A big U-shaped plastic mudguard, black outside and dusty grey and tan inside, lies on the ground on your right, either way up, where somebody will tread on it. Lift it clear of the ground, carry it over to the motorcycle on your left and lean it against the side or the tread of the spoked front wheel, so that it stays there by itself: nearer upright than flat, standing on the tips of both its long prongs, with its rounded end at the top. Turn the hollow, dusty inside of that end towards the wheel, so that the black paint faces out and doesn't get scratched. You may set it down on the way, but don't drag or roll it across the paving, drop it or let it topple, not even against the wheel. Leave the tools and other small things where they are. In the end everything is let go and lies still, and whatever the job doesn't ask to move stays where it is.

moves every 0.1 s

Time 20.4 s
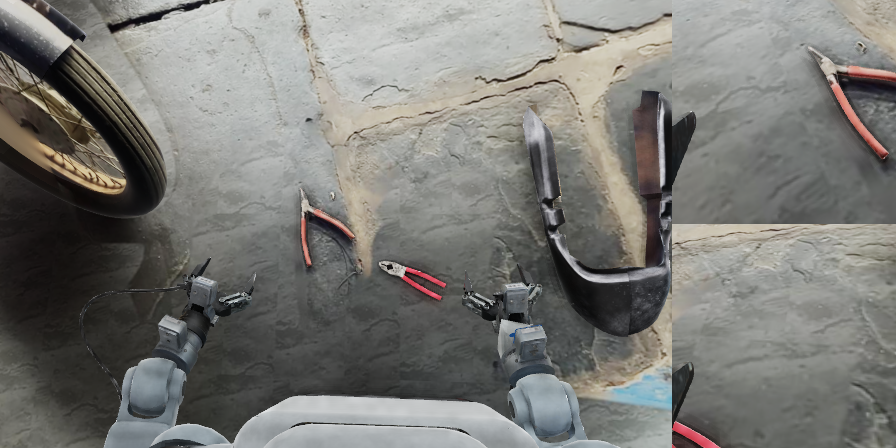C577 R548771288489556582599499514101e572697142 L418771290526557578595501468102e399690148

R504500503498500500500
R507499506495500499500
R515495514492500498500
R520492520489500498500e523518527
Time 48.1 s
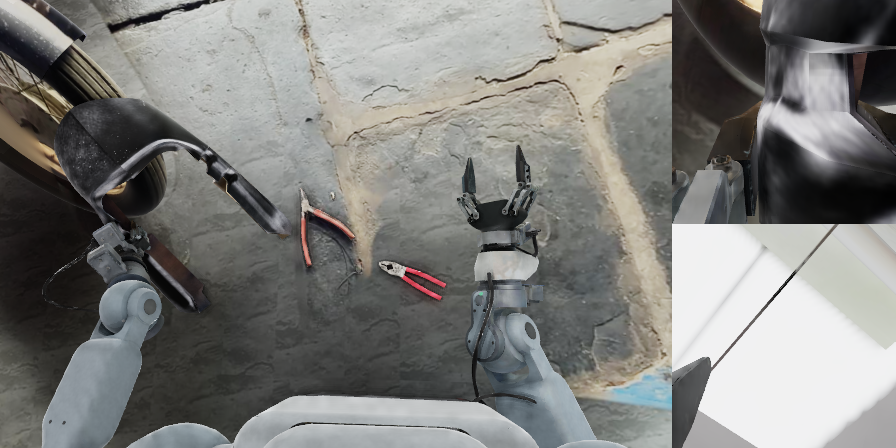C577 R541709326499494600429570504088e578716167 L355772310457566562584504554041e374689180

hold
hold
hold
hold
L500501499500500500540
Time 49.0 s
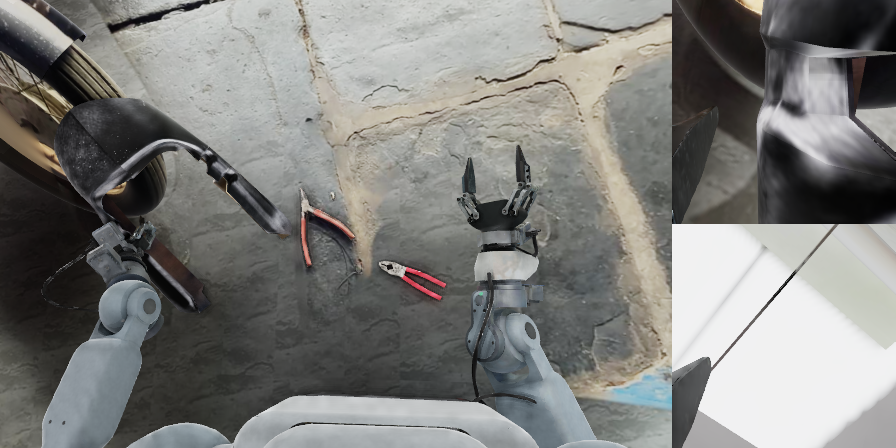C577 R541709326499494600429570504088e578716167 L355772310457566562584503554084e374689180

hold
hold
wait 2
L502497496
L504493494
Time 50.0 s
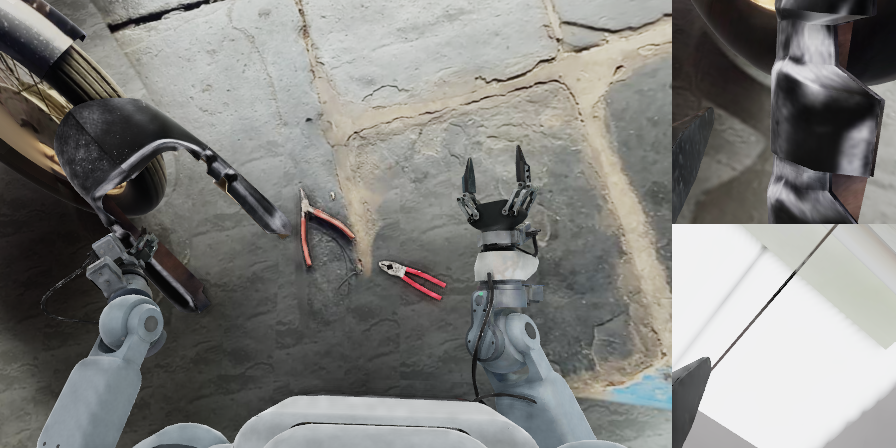C577 R541709326499494600429570504088e578716167 L360764302457566562584503554087e375684172

L519474479
L519474479
L518475480
L516476481
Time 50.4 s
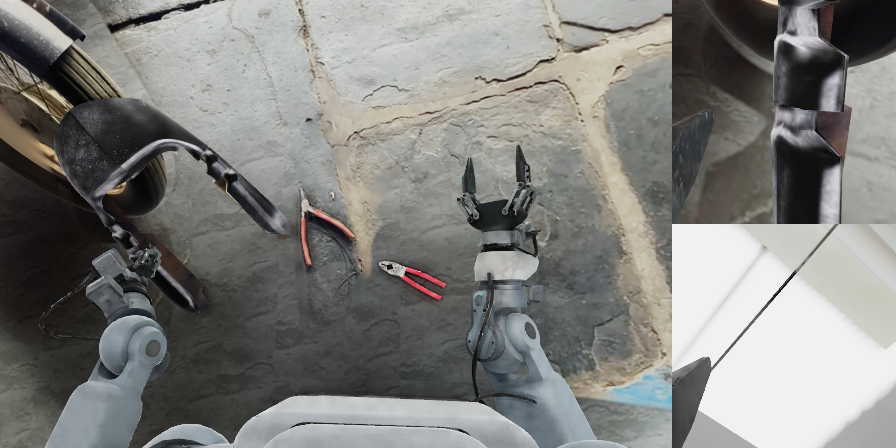C577 R541709326499494600429570504088e578716167 L366755293457566562584503554087e377678163

L512481487
L509487491
L504493496
L502497499
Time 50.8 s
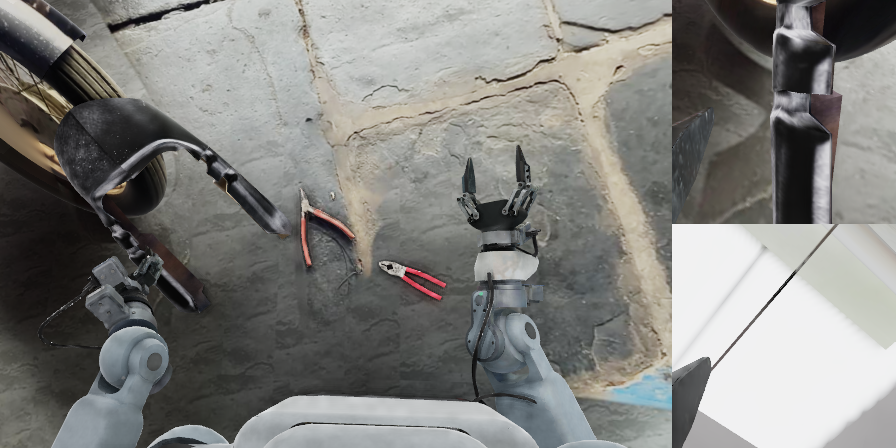C577 R541709326499494600429570504088e578716167 L369751290458566562584503554087e379676159

hold
hold
hold
hold
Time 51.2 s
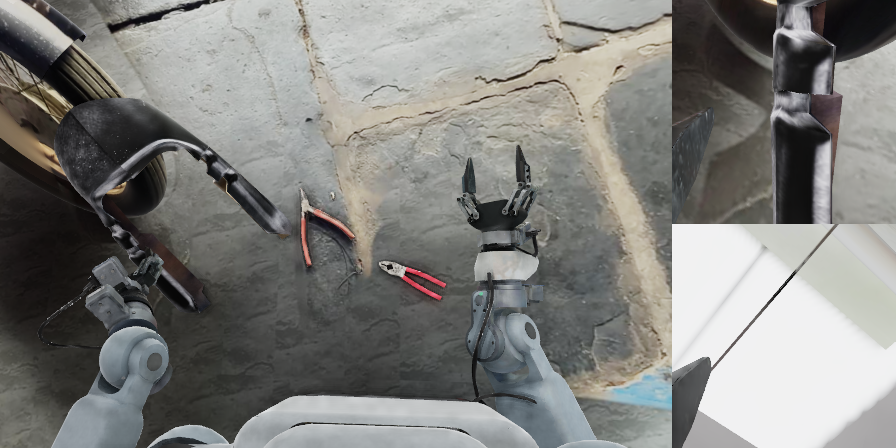C577 R541709326499494600429570504088e578716167 L369751290458566562584503554087e379676159

hold
hold
hold
hold
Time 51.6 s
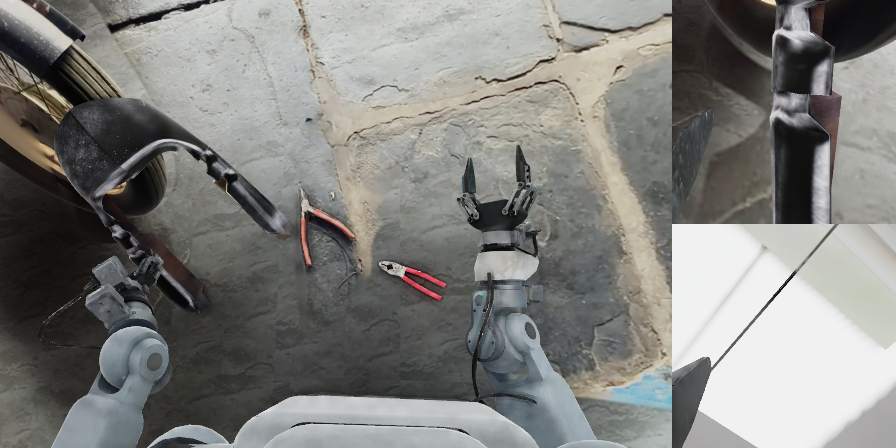C577 R541709326499494600429570504088e578716167 L369751290458566562584503554087e379676159

hold
hold
hold
hold
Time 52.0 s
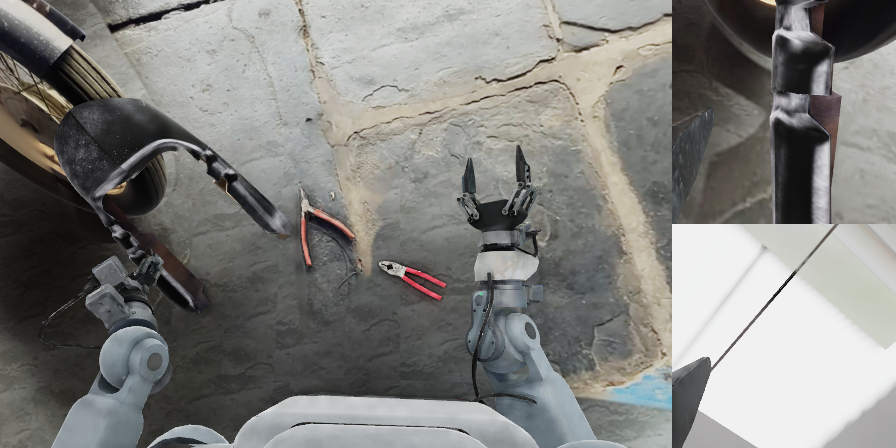C577 R541709326499494600429570504088e578716167 L369751290458566562584503554087e379676159

done
